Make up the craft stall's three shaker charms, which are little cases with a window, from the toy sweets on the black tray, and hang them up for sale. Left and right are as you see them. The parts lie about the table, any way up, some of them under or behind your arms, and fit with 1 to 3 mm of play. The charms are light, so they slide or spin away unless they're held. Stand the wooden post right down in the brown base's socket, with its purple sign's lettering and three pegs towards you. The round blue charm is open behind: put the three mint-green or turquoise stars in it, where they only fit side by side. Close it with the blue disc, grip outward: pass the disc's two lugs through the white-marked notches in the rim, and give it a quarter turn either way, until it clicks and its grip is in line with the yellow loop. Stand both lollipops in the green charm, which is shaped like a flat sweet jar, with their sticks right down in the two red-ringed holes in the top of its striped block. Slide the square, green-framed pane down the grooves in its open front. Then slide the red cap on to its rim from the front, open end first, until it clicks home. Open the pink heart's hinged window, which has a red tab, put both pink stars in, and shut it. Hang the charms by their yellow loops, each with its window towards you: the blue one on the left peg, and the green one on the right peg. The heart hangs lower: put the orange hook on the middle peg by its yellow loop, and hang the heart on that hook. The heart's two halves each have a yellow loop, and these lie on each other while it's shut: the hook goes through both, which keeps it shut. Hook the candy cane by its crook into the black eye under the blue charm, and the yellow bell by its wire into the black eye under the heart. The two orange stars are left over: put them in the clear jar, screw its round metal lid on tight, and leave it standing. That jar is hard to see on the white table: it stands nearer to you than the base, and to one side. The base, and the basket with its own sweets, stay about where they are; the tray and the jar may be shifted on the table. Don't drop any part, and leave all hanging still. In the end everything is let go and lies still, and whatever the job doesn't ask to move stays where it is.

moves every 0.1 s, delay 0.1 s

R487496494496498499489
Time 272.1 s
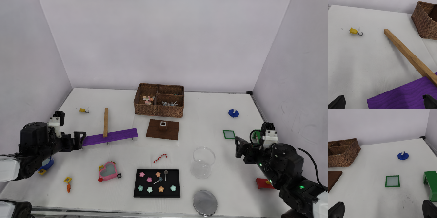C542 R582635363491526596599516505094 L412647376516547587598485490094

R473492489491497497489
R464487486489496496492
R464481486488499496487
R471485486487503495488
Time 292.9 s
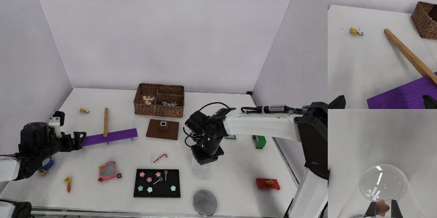C542 R542661353497600508594500535017 L412647376516547587598485490094

R499505498
R499506497
R499506497
R499507497
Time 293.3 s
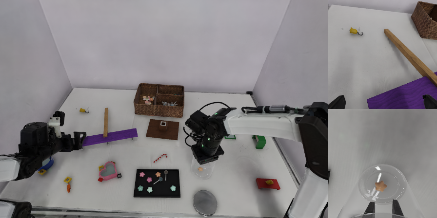C542 R542660353497600509594500535019 L412647376516547587598485490094

R500506497
R499506497
R500507497
R499506497
R499507497
R499506497
R500506497
R499506497
R499506497
R499506497
R499506497
R500507497
R500507497
R499496497
R499485497
R500474497
R499464497
R499456500
R499451501
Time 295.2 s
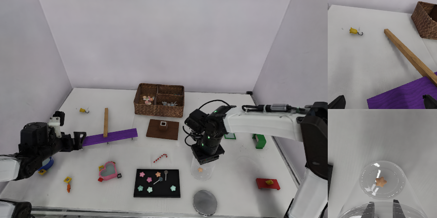C542 R542657352498600506593500536021 L412647376516547587598485490094

R501459501
R502468499
R503475499
R501477501503501502500
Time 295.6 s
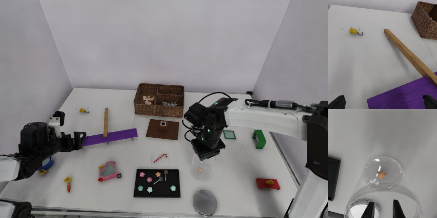C542 R542652352500600504593499536021 L412647376516547587598485490094

R499477503504501503500
R498477504504501504500
R498479504504501504500
R499486503503501503500
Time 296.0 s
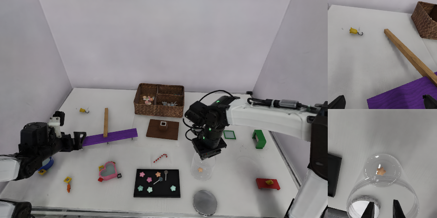C542 R542647352498600506593500536021 L412647376516547587598485490094

R500495501
R501502501
R501504501
R501503501
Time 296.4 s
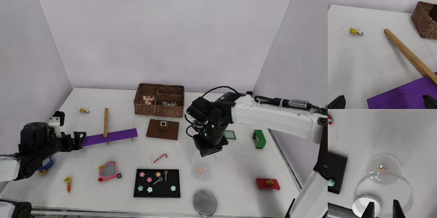C542 R542645352496600507593501535021 L412647376516547587598485490094

R500503501
R500503501
R500503500
R499503500
R499503500
R500503500
R500503501
R500503501
R500502500
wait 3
R486497498499498499500
R471494496498496499500
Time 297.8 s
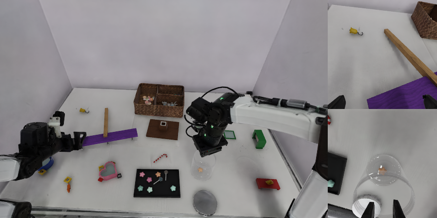C542 R541646352497600507594501535021 L412647376516547587598485490094

R465492495498496499500
R460493492497495499507
R463494489496496498507
R467496490496497498505
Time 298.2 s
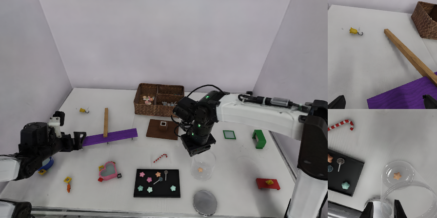C542 R528644352496600506591501541027 L412647376516547587598485490094

R466503489496496498500
R466508488496496497500
R468509490496496497500
R467513490496496497500
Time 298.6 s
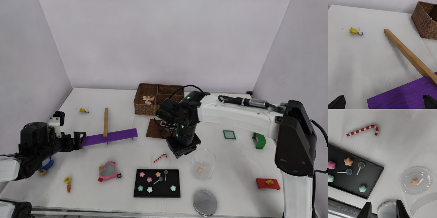C542 R517646350497600504589501545028 L412647376516547587598485490094

R471515490496497497500
R473514491497497498500
R482510492497498498500
R486508492498498499500
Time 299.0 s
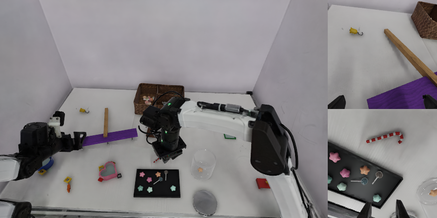C542 R506653348499600501587501549028 L412647376516547587598485490094

R488506494
R488506495498499499500
R487506495
R490506494498498499500
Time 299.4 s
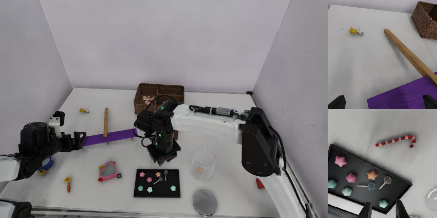C542 R502655348498600501587501550028 L412647376516547587598485490094

R493505493498498498500
R494503494
R492502495
R493503494
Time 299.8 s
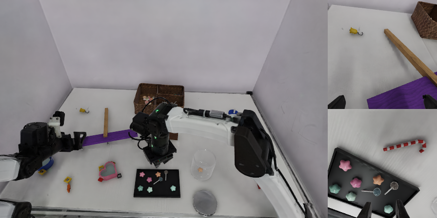C542 R500657347499600500586501551028 L412647376516547587598485490094

R496502494
R499501494
R500499495
R501498496
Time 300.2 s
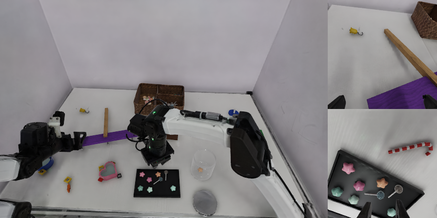C542 R498658347499600500586501551028 L412647376516547587598485490094

R501498496
R501498496
R500498496
R500499497
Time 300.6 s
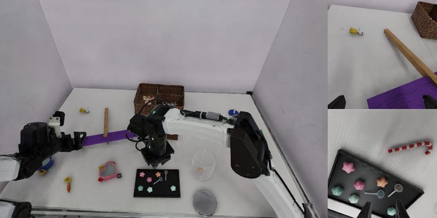C542 R498658346500600500586501551028 L412647376516547587598485490094

R501500497
hold
hold
hold
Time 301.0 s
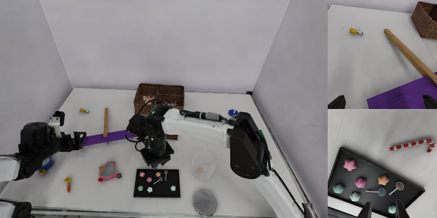C542 R498658346500600499586500551028 L412647376516547587598485490094

R502511498
R504521496
R504521497
R501520498
R496514501502500504500
R496513500502500504500
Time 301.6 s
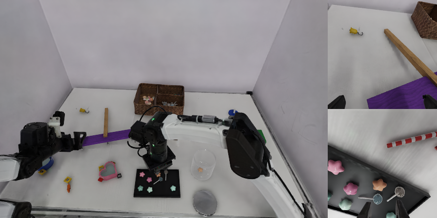C542 R501666344503600498586499551028 L412647376516547587598485490094

R496511500502500503500
R494508501502500503500
R495508502502500503500
R497507501
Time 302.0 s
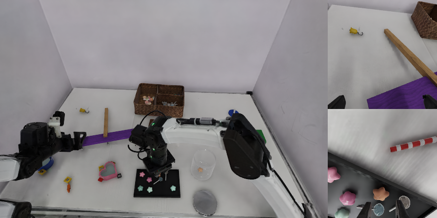C542 R500669344501600498586500551028 L412647376516547587598485490094

R499510501
R499510501
R500513500
R501514500
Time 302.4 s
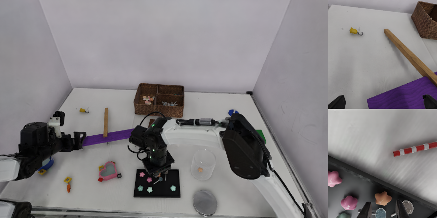C542 R499670344500600499586500551028 L412647376516547587598485490094

R501512500
R500509500
R500507500
R501506500
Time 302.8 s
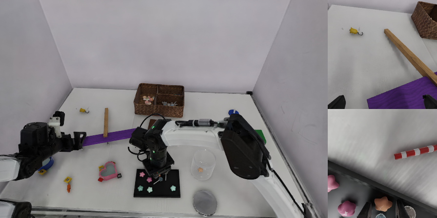C542 R499671344500600499586500551028 L412647376516547587598485490094

R501506499
R501505499
R501505499
R501505499
R501505499
R501505499
R501505499
R501505499
R501505499
R501505499
R501505499
R501505499
R501505499
R501505499
R501505499
R501505499
R501505499
R501505499
R501505499
R501507499
R501508499
R501508499
R501508500
